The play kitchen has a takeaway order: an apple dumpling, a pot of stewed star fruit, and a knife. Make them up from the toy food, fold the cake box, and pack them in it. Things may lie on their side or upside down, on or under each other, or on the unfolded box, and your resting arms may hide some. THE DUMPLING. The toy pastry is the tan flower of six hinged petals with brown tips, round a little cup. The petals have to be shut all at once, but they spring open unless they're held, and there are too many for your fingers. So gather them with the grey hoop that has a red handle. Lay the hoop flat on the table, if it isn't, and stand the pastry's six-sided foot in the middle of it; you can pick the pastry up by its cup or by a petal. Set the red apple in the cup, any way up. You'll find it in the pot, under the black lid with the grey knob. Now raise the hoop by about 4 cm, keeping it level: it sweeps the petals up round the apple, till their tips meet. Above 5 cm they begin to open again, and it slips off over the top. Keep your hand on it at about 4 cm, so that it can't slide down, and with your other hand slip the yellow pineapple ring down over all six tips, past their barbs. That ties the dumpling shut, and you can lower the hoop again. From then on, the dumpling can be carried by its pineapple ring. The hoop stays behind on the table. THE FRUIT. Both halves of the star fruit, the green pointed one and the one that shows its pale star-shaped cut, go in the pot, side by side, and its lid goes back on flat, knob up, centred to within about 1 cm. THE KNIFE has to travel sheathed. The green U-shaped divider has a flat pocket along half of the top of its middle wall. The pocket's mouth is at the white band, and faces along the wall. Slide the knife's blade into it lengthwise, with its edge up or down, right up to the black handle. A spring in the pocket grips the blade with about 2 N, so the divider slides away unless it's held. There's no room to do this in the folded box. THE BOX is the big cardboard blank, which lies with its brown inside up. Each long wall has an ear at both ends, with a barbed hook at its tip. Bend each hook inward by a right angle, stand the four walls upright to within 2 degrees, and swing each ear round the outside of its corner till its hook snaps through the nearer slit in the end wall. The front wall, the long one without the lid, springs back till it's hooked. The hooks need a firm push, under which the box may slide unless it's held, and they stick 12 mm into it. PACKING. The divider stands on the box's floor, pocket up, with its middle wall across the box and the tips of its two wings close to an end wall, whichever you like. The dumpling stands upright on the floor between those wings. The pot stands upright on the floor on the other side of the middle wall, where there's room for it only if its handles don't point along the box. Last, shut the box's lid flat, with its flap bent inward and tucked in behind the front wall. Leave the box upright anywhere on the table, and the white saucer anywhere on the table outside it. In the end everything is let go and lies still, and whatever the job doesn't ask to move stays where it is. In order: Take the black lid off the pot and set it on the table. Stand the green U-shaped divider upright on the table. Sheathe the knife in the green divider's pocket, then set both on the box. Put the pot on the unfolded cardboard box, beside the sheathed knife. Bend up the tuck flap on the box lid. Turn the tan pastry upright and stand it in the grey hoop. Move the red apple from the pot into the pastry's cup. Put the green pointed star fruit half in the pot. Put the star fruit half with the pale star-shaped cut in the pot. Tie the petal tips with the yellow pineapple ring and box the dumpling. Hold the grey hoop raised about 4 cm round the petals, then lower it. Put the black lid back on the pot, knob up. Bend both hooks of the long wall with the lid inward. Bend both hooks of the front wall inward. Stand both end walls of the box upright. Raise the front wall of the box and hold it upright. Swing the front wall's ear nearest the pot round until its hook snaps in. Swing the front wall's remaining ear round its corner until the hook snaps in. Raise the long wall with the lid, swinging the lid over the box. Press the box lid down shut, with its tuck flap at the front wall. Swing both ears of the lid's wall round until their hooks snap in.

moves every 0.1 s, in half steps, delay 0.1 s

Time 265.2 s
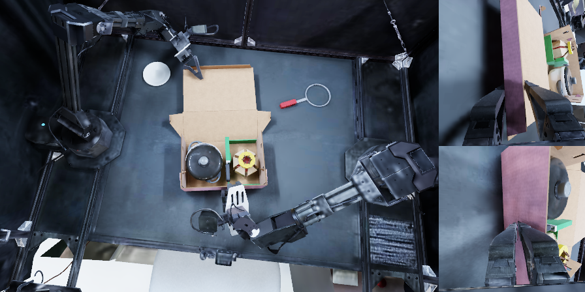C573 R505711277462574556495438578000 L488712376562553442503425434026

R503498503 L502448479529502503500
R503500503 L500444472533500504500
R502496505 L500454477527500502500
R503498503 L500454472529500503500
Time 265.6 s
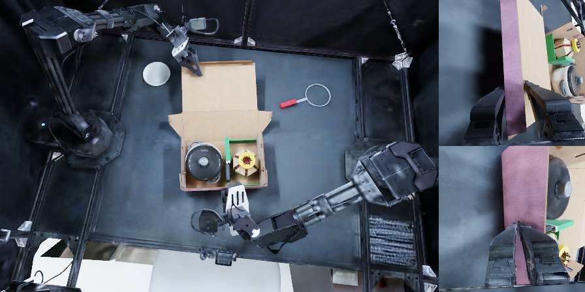C573 R505711277462574555495438579000 L488702374562564454504439421026

R502498505 L499452465533500504500
R503496503 L501462470526502504500
R503496503 L501462464527502502500
R503500503 L501458458533500504500
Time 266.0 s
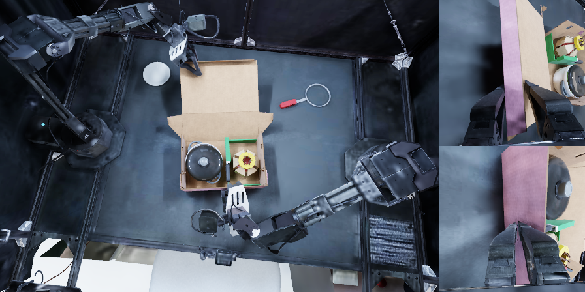C573 R505711277462574555495438579000 L488692369561572468505456410026

R503498503 L503468465525500503500
R503498503 L504468457528502505500
R503498503 L500468451532500506500
R502498505 L504472461527502502500
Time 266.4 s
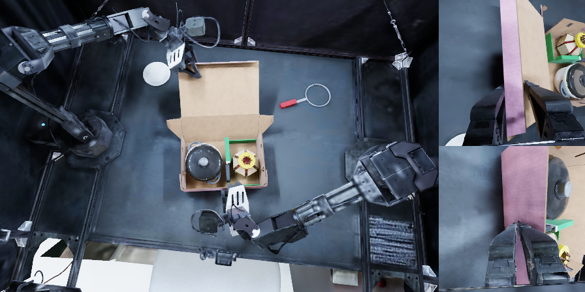C573 R505711277462574555495438579000 L488684363560577480506471404026

R503496503 L504476457529502503500
R502498505 L502476449533500504500
R502498505 L504482457525502503500
L505482453529502503500
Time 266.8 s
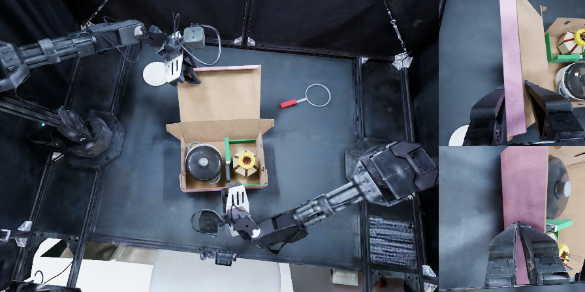C573 R506710277461574555495438579000 L489677354560580495505489401026

R500498504 L503482448535498505500
L508486456527502502500
L509490448531506503500
L506490446536500506500
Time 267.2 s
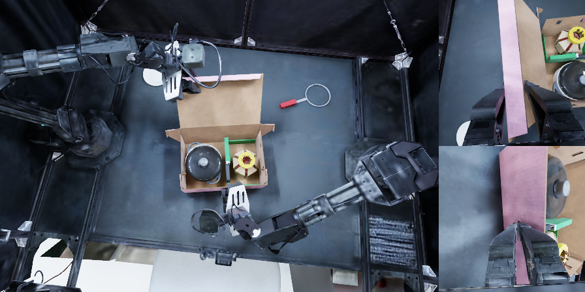C573 R506710277461574555495439579000 L489672346559580508506506400026

L507492453529504503500
L509494461531506503500
R500502504 L506498472536500506500
L508496462543502506500
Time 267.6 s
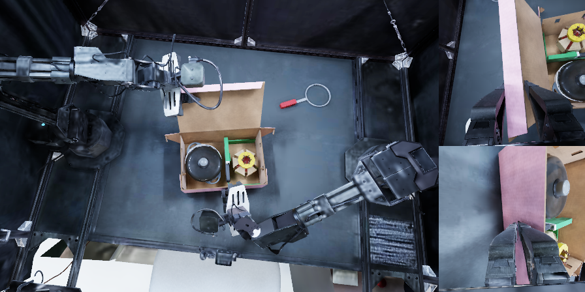C573 R506710277461574555495439579000 L489669338558578522506523403026

L510494459545504505500
L511496461545502505500
L513500460547502505500
L514502458547502505500
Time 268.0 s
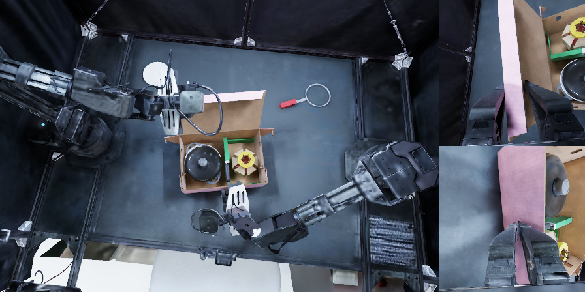C573 R506710277462574555495439579000 L489666330557571540506545411027

L512506458547502505500
L510510457545500505500
L510514457545500507500
L510516457547500507500
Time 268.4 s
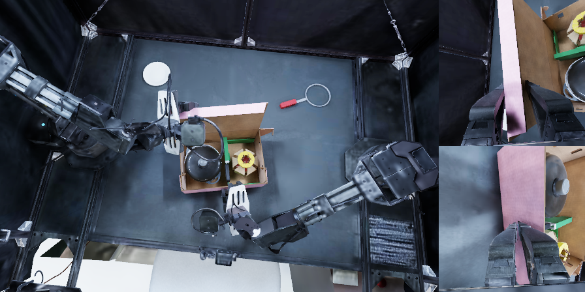C573 R506710277462574555495439579000 L490664322557558558504569427027

L510522459545498507500
L508524462543498506500
L507526466537498504500
L505528476531496503500
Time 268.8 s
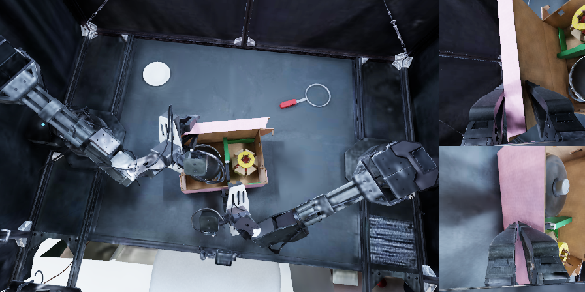C573 R506710277462574555495439579000 L490664315556545569503583444028

L505528487520496504500
L503526493516496504500
L503528493516496504500
L504530491518496505500
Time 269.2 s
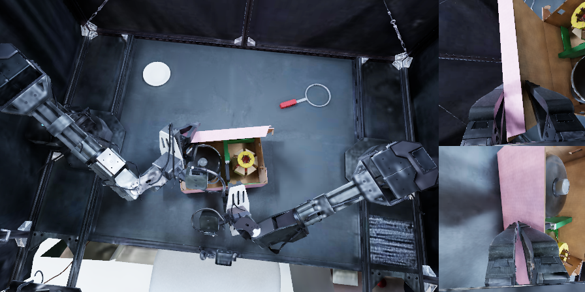C573 R506710277461574555495438579000 L491665311556536574502589455028

L504530491519496505500
L503532493519496505500
L501530496516496504500
L501528503509494504500
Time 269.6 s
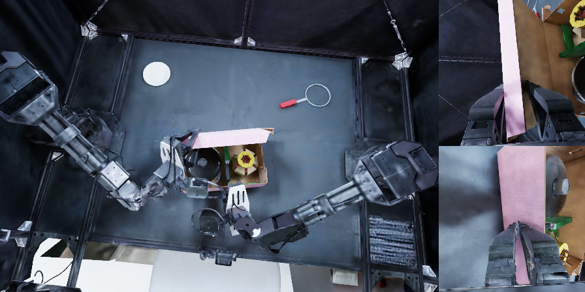C573 R506710278462574555495438579000 L491666308557530577502593462028

L502526507506494502500
L502524507503496503500
L501524509
L503524508
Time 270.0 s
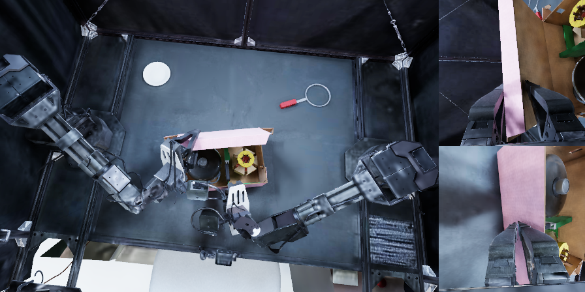C573 R506710278462574556495438579000 L491666308556529578502593464028

L502524507
L501524509503496503500
L501524509
L501524509
L502522507
L502524507
L503524508
R521492478 L501524509
R541488456 L501524509
R556480438 L501524509
R541484443 L502524507
R552480460493494502500 L502524507
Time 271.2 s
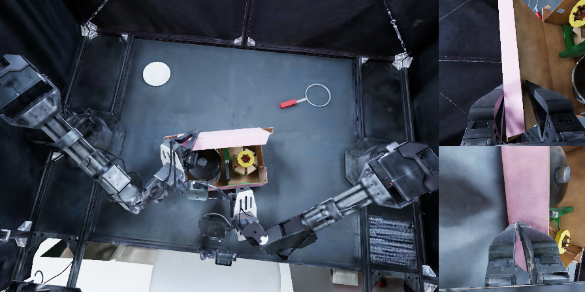C573 R512709273463574556496438578000 L491666308556529578502593464028

R564476480487496501500 L502522507
R575470484482496502500 L503522508
R551478483487496501500 L503522508
R555484485485494501500 L500524500505492504500
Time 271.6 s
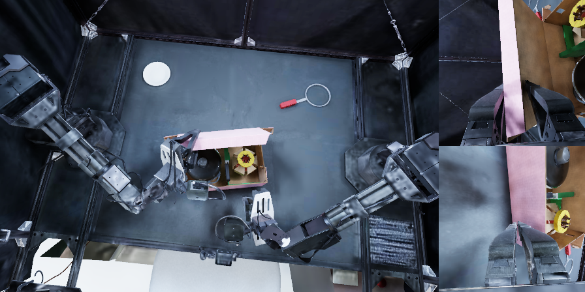C573 R522704271462577551496443582000 L491666308556529578502593464028

R567482494481494499500 L496524494509486504500
R576474497477494500500 L494524487511484504500
R556484494483496500500 L496520488509488504500
R557488492484494498500 L499518491510492502500
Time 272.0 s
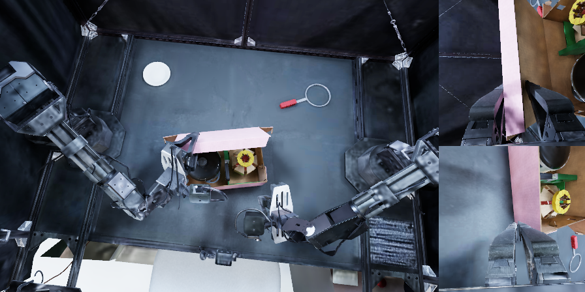C573 R533700271460582542496453588000 L490668306551526582502595468028

R569488494482492497500 L504518491513496501500
R579480496477492498500 L504518491514498501500
R555488496486492499500 L504518491510500502500
R550490509486494499500 L503514497506498500532
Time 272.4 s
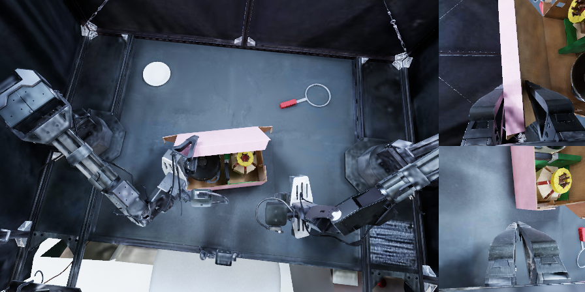C573 R544695272459586532495464593000 L490668305550523584502596473028

R556490522482492497500 L504514500504498500532
R560484534477494498500 L507508498505500498520
R541494527484496496500 L510506497
R527498536488498498500 L510508491494498498500
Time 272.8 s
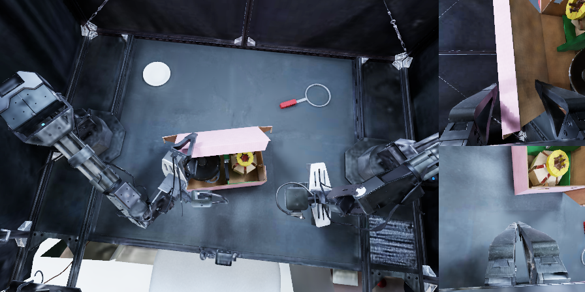C573 R553691277458588520493475596000 L489670305548523585501596474058

R522500549486496497500 L514508486484492498500
R519496567484498498500 L515508482477490500500
R512502547488500498500 L515506489483492500500
R511504545488500498500 L516506491483492500500
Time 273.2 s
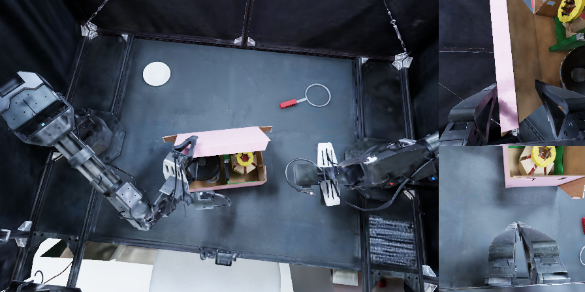C573 R557688287457590513493483598000 L489671302544532584500593464058

R512504552486496497500 L517506489481490499500
R511498571484498498500 L518506488477486498500
R506504550486502497500 L516506491484490498500
R505502547486502499500 L518508492484490498500
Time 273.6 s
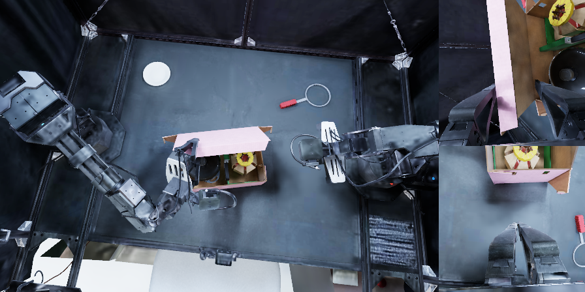C573 R560686298457590506492490599000 L490671300539544581501588452058

R506502552484496498500 L519508490481490499500
R509498572482500497500 L520508488478488500500
R504500551484502496500 L518506492486490499500
R493500519489502500500 L518510488478488500500
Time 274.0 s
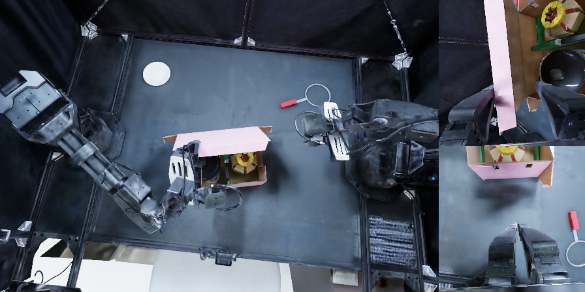C573 R563685309457590499491497600000 L491672298533554577503581442059

R485504494494498500500 L518512481470484501500
R485506494 L521524463464488499500
R487506495 L523538447463494496500
R487506495 L521546441464498494500
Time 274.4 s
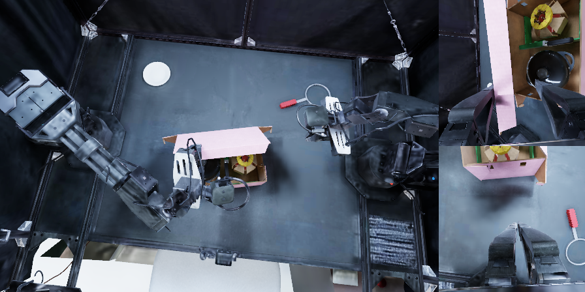C573 R564685310456590497493499600000 L492674294527569567506569428059

R487504495 L519548445466498493500
R485506494 L516550453468498494500
R485504494 L515552455466498493500
R485506494 L514556465472498495500
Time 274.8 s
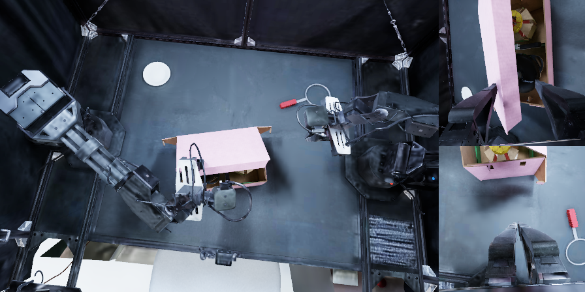C573 R564685310456590497493499600000 L494680285529581551507551414059

R487504495 L510554474476498495500
R487504495 L511552483482498495500
R487506495 L509552488487498495500
R487504495 L507550492493498497500
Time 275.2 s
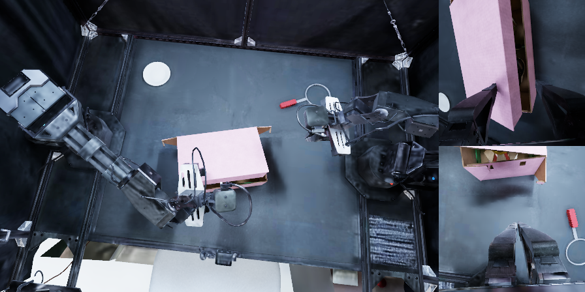C573 R564685310456590497493499600000 L495688280530587539508538408059

R485504494 L507552494
R485506494 L507554498504498500500
R487504495 L506556502511498500500
R487504495 L505552504517498500500
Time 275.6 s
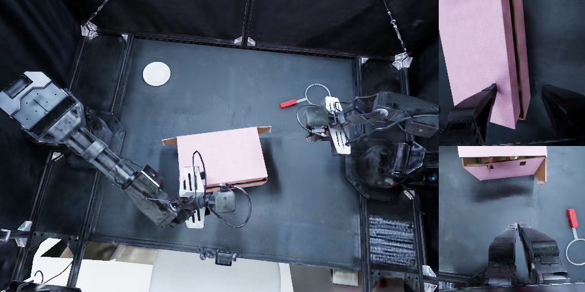C573 R564685310456590497493499600000 L495694278531588537509536407059

R485506494 L504548506523498502500
R487506495 L504536517529498503482
R485506494 L502526522533498502482
R487506495 L503516525535496503476
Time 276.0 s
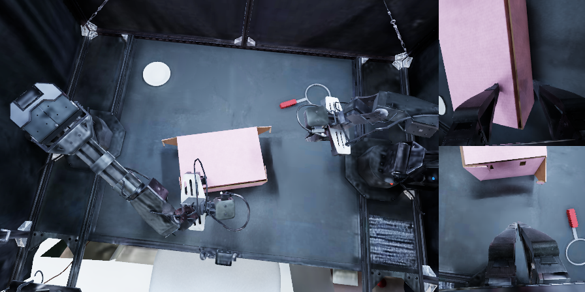C573 R564685310456590497493499600000 L495699280530583548508548412048

R487504495 L504514523535496503485
R487506495 L505512521525498501482
R487504495 L504510523514498501486
R485506494 L505512521506496500490
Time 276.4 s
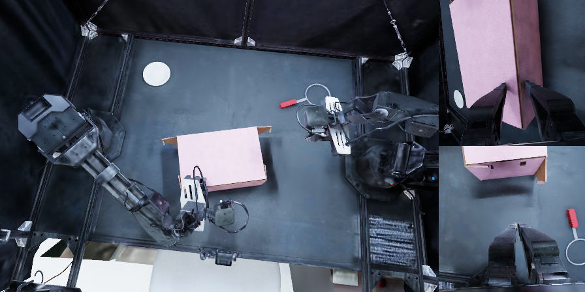C573 R564685310456590497493499600000 L494698281529575560507561421028

R485506494 L505514519504496500493
R487504495 L507512520504496500493
R485506494 L507514520504496500493
R485506494 L507514520504496500490
R485506494 L505514519504496500490
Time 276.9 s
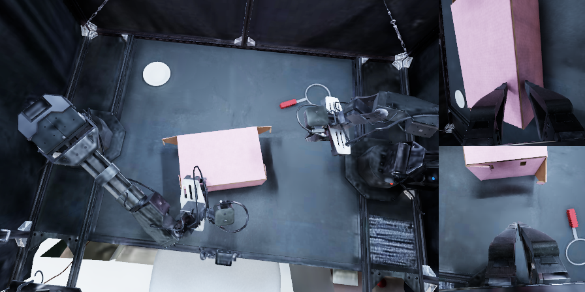C573 R564685310456590497493499600000 L494698282529574560507561421026

R487504495 L505514519504496500518
R487506495 L507514520504494500519
R489504496 L507512520504496500514
R488504498 L509512516504496500500
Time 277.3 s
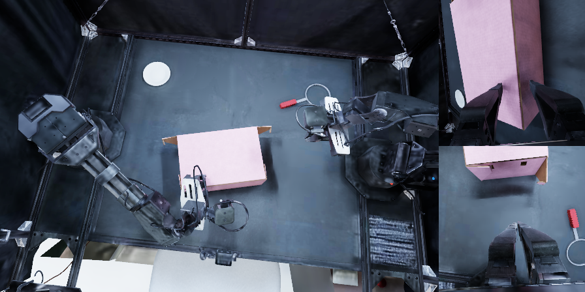C573 R563685310456590497493500600000 L494699283528574560507561421043

R489502496 L508510514
R489502496 L506508511
R491502496 L506508511
R489502496 L508508512
R489502496 L508510512
R489502496 L510480508
R491504496 L509458504
R489502496 L508446501
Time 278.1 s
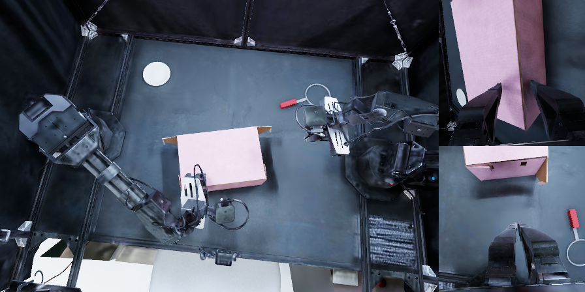C573 R563685310456590497493500600000 L494698283527574562506563422044

R491502496 L511454500500498494500
R489504496 L510454497498498493500
R491502496 L510456497498500493500
R491502496 L508454495498500493500
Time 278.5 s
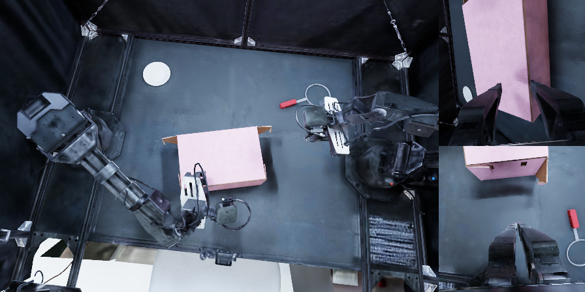C573 R563685310456590497493500600000 L494691283526573563506564423044

R491502496 L508460495498500493500
R491502496 L509464493498500493500
R491502496 L508466495498500493500
R491502496 L508468495498500493500
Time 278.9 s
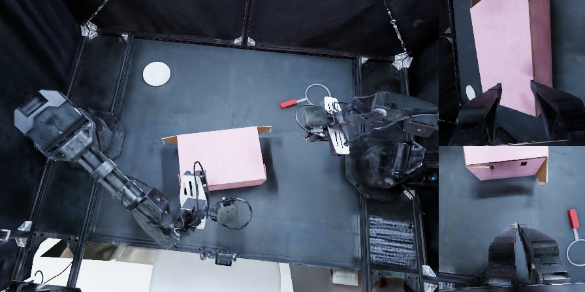C573 R563685310456590497493500600000 L494688283526573563506564423044

R491502496 L507468494
R491502496 L507468494498500493500
R491502496 L506476496
R491502496 L506482496
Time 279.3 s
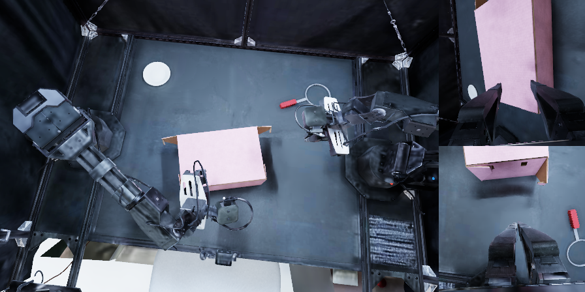C573 R563685310456590497493500600000 L494685283526573563507564423044

R493502497 L508484497498500495500
R493502497 L507484494
R493500497 L507486494498500495500
R493502497 L508488497498500493500
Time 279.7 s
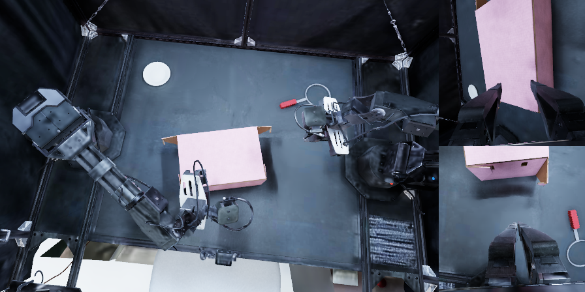C573 R563685310457590496492500600000 L494684283526573563506564423044

R493502495 L508488497498500493500
R494502498 L508486497498500493500
R493502497 L507488498
R493500497 L508488497498500493500
R494502498 L508486497498500493500
R493502497 L507486498498500493500
R493500497 L507488498498500493500
R493500497 L508486497498500493500
R493500497 L507486498498500493500
R494502498 L507488498498500493500
R494500498 L505488498
R496502499 L507488498498500493500
R496500499 L505488498
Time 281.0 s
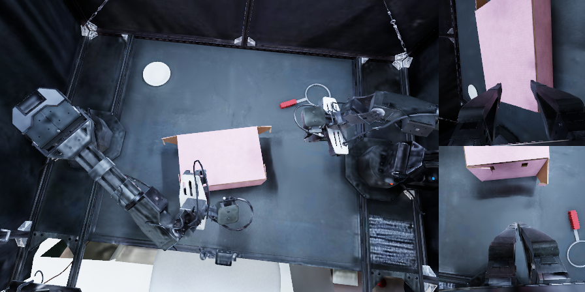C573 R563685310457590496492500600000 L494684283526574563506563423044

R497502497 L505488498
R496502499 L507488498
R496502499 L507488498498500493500
R496500499 L507488498
R497502497 L505488498
R496502499 L505488498
R482506514499490497500 L482486514487504495500
R467508530500482496500 L459486533476508495500
R463510541500484496500 L450486541472510495500
R461510545500484496500 L447492548471510497500
R459510544500482496500 L444494551471510497500
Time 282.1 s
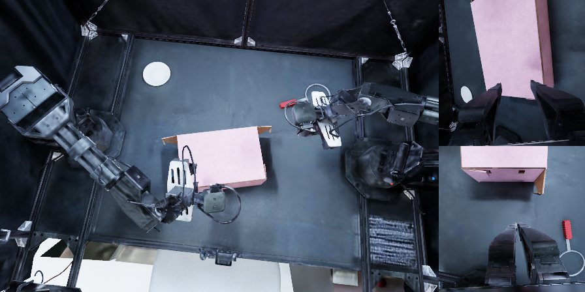C573 R558686315459591492481500598000 L487682287530581551502552415044

R461508541500484496500 L446496550473508498500
R461508541500484496500 L446500552470508499500
R460510542500482496500 L447504554470508499500
R463512539498484495500 L449506553472508500500
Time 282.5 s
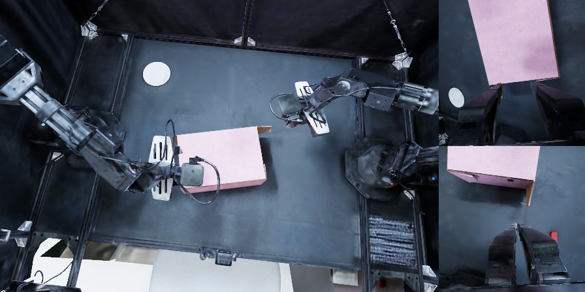C573 R551688322462592488470500595000 L476681295533589533496536407044

R465512540500486496500 L454514557472508500460
R467514536500484496500 L457520561472508500460
R465516536499484497500 L459522568472506500469
R477510525499490497500 L476518546483502500489
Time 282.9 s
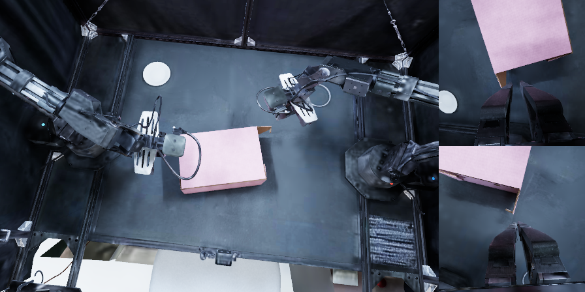C573 R544691329467593484458500591000 L466682307535593512488517402000

R485516516 L478526545482502502500
R486520508500496500500 L473532552480506503500
R486526508500494500500 L471536568476504501500
R489516506 L480528552482498502500
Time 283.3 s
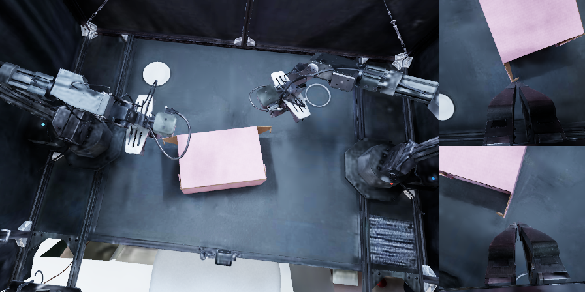C573 R542694331469593483456501590000 L462685315536593501483508402000

R490522503 L490544531489498502500
R491526501 L498556510490500503500
R494528500 L502560511492500503500
R499522497 L503544510496498505500
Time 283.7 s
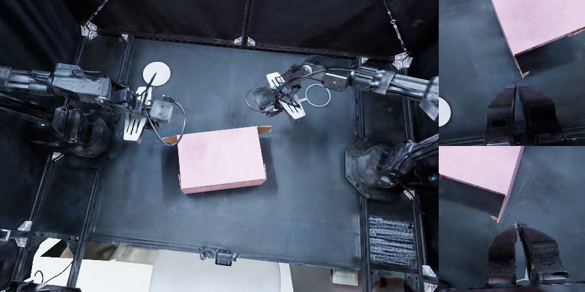C573 R540698333468593484455500589000 L460691320537593494482501402000

R503522493 L504540506499496504500
R503522493 L506538502
R504522491 L504538500
R504518491 L504534500
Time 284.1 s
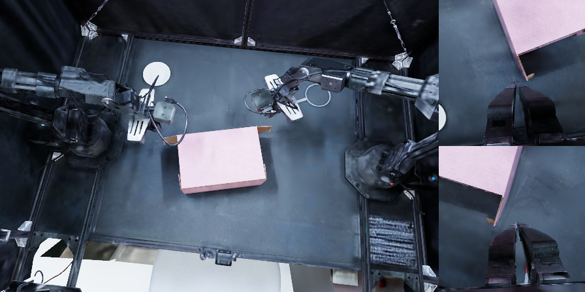C573 R539702333468593484455500589000 L461697321537593494483500402000

R504518491 L503532499
R504516489 L503532499
R504516489 L503530499
R504516489 L503530499
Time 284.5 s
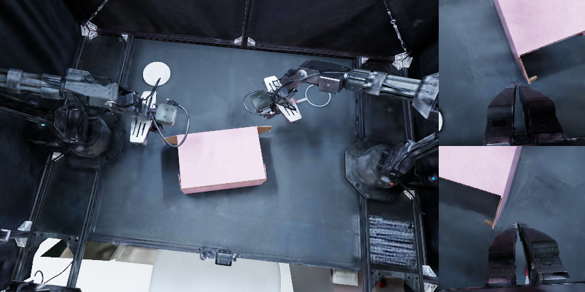C573 R539704333468593484455500590000 L461699321537593494483500401000

R504514491 L503524499
R504510491 L501518498
R504506489 L501514498
R506504490 L498514499
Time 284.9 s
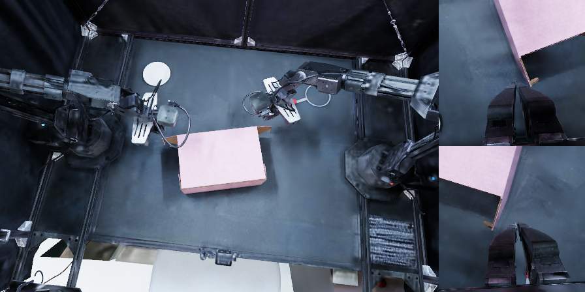C573 R539705333468593484455500590000 L462701321537592494483500401000

R505504491 L498514499
R505504491 L498514499
R505504491 L498514499
R504504489 L500514500
R504504489 L500514500
R505504491 L500514500
R505504491 L500512500
R505504491 L501512498
R505504491 L500512500
R505504491 L500512500
R505504491 L500512500
R505504491 L498514499
R505502491 L498512499
R505504491 L498514499
R505504491 L501512498
R505504491 L499512497
R505502491 L500512500
R505504491 L500512500
R505502493 L500512500
R505504491 L500512500
R505504491 L500512500
R505504491 L500512500
R517508472498504499500 L500520489
R527512453498508499500 L499528480500498504500
R522504449498514499500 L500526472500490504500
R515496455499518502500 L501520470500484504500
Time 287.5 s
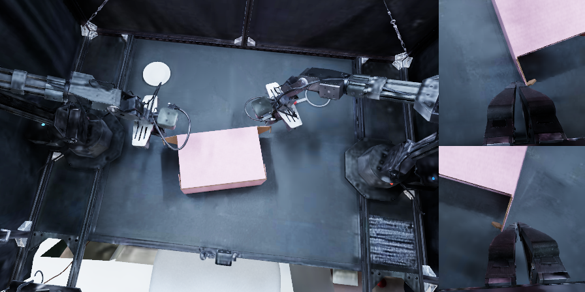C573 R541707328468594485460501592000 L462703319537593494487499401000

R511496459499522502500 L503516469500482504500
R507494460500522500500 L508514469500480504500
R499496459500520500500 L516510470501482503500
R495498457500518500500 L524506471501482503500
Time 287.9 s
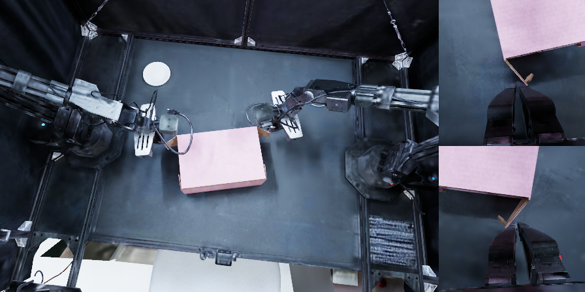C573 R542707323466594489472501596000 L462704314536593497499498400000

R489498461500518500500 L534504474502482501500
R483496466502518501500 L537504478504482501500
R480494469501512503500 L536502484502488501500
R480496473501506503500 L535502488502494501500
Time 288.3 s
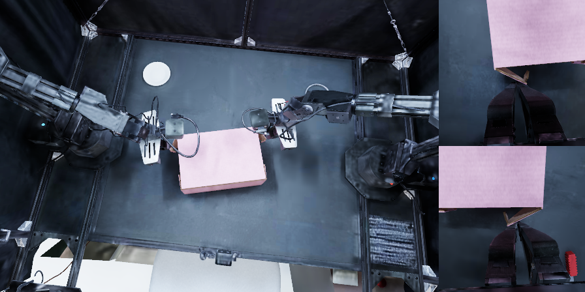C573 R539707317466594494486501599000 L466704310535593502512498401000

R485496483 L527504491
R483496489 L526502495
R481494493 L527502496
R483494493 L525502497
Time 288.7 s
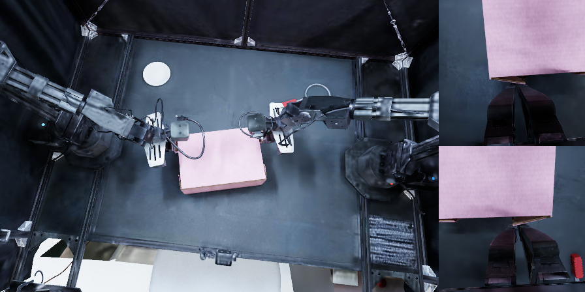C573 R537707315466594495487501599000 L468704309535594503513498401000

R482496495 L524504499
R481496495 L526502499
R478494491 L530500501
R480494490 L529502503
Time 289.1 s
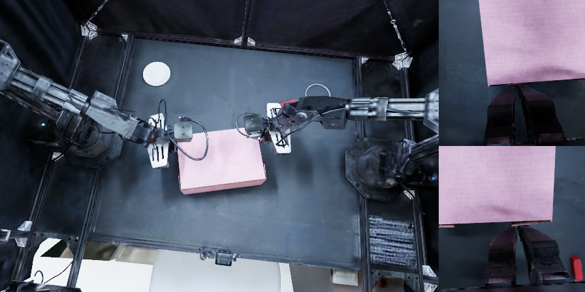C573 R535707315466594495487501599000 L470705308534594503513498401000

R484494492 L525500503
R486492492 L525498503
R486492492 L524498505
R486492492 L524498505
